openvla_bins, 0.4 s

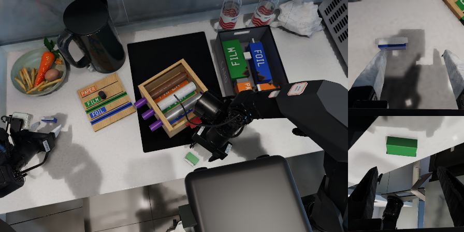R 87 113 675, -33 59 74, 82 57 -9, 62. L -405 32 710, 8 -51 85, 99 11 -3, 61. Camera 743, 0 -29 -96

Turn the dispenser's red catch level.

123 129 138 121 134 132 156 116 125 131 127 127 125 157
